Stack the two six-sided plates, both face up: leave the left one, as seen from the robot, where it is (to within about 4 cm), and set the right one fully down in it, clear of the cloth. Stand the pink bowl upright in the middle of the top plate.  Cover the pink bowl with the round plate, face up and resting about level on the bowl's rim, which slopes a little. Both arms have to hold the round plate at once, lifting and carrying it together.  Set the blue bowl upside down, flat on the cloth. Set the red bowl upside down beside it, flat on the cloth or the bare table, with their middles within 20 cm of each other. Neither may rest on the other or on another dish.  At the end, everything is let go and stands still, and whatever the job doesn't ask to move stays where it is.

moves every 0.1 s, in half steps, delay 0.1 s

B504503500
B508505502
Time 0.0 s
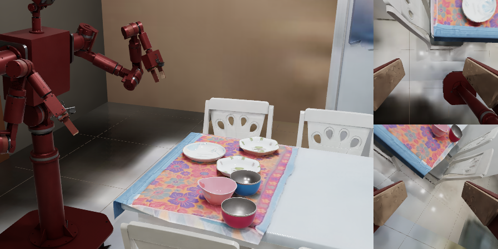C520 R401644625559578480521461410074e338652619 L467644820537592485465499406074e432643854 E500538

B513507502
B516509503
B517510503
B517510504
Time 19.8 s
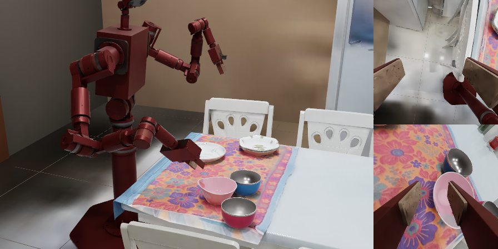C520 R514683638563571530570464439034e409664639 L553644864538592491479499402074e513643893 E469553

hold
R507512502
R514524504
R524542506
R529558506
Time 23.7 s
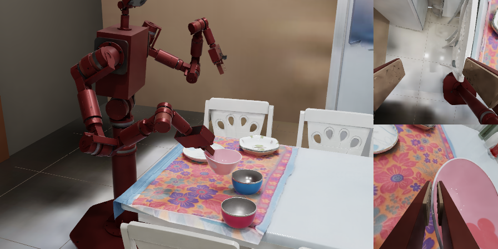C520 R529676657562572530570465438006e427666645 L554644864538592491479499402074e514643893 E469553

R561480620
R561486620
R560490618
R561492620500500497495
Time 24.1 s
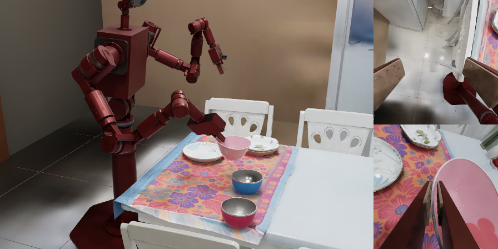C520 R541672682562572530570465438006e442667657 L553644864538592491479499402074e514643893 E469553

R561496620
R561500620
R560504621
R560504621
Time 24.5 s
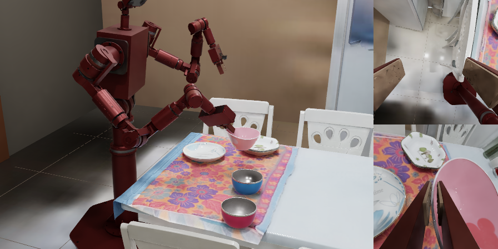C520 R554672707563571530570464438006e454665672 L553644864538592491479499402074e514643893 E469553

R560508621
R558514620500498497495
R558522617
R558532617
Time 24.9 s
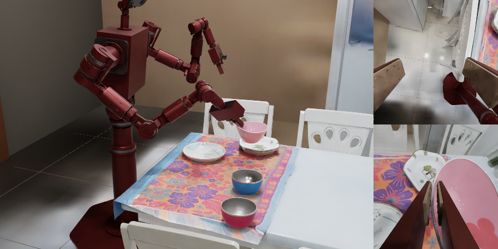C520 R567675732564571531570464438006e463661688 L553644864538592491479499402074e514643893 E469553

R553536611
R549538603
R531550568
R516560536
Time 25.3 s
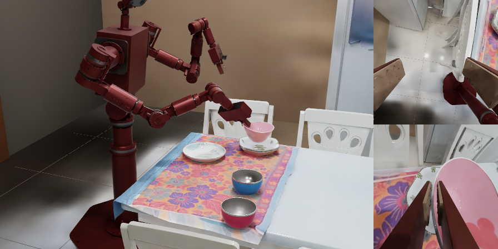C520 R577684753564570531570464438005e468656702 L553644864538592491479499402074e514643893 E469553

R506554513
R501540504
R500526500
R500518500
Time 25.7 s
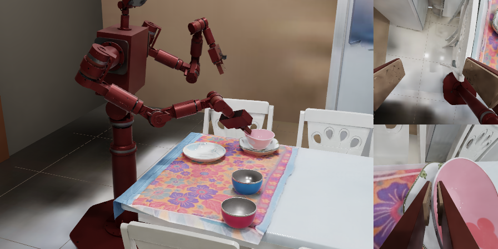C520 R579694756564571531570464438006e468656705 L553644864538592491479499402074e513643893 E469553

R500508500500500500523
R500504500500500500523
R500502500500500500509
hold
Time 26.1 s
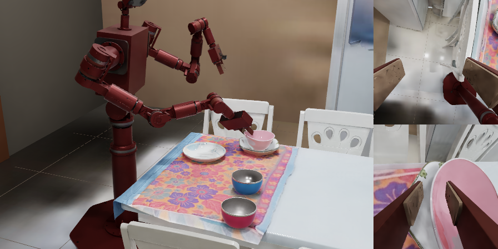C520 R579695756564570531570463438028e467656705 L553644864538592491479499402074e513643893 E469553

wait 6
R497490503 L498506489497500500500
R494480505 L494512478496500501500
R487460509 L483524454490498504500
R482444513 L476532433484496503500e482526489
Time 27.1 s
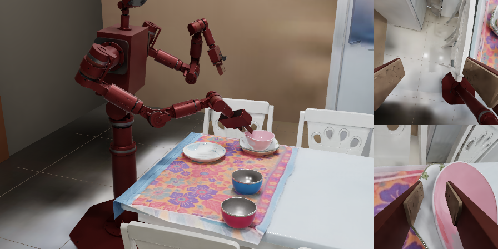C520 R578692757564570531570463438028e467657705 L552645861538592489479496402074e512645891 E469553

R458450486514510507500 L469544410479496503492e471538485
R436462455526522514500 L464552399477496504492
R421482431534530523500 L461556390477496504492
R416490423538532525500 L461556390476496506494
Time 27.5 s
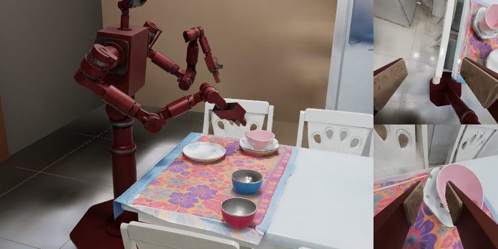C520 R568682752562571534565477427028e462661703 L546655842536590476483481403065e505654885 E469553

R413502420538532525500 L461556390474496504493
R411508421538532525500 L461554390474496504495
R411510421539534527500e432540469 L459554390476494506494
R410512419539534527500e430536469 L459556390476494506495
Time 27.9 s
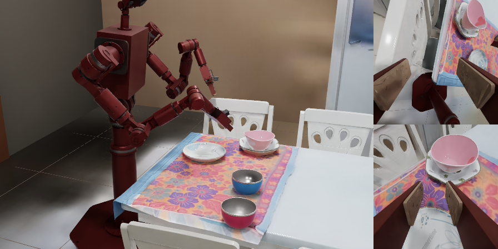C520 R550682736558571540546512412028e449670698 L538666818535585460487462408056e492665877 E469553

R412514418540534524505 L460556391476496506493
R413516420540534524505 L460556391476496506495
R413520422538532525500 L460556391474494504494
R413522422539532527500 L459556390474494504495
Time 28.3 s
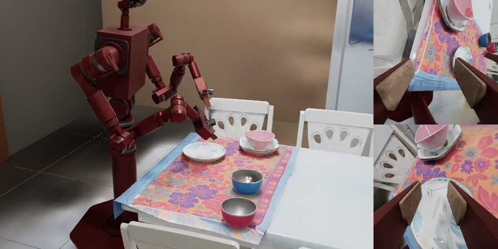C520 R531684719556569546518545412033e434677694 L530677795534577447492446416048e476674871 E469553

R414526424538532525500 L460554391476496506493
R417532427537532524500 L460554394476496506495
R430530439530526519500 L465546409480496504495
R444526448525520516500 L471540422483496505500e474504501
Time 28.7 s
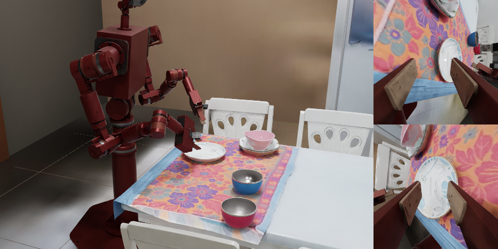C520 R514690704556565552489568427033e420680693 L522688772534568435497431427039e460678866 E469553

R462520467518514511500 L482526446487498503500e501502513
R477512480511510506500 L489518472494500500500
R489504491505504503500 L495506486
R497502497 L497502497
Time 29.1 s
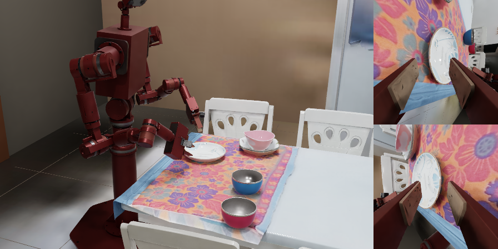C520 R507693697556563554477574437033e413681692 L518693762534563430499426433037e457678866 E469553

hold
hold
hold
R504508504 L503508495
R508516509 L506516489
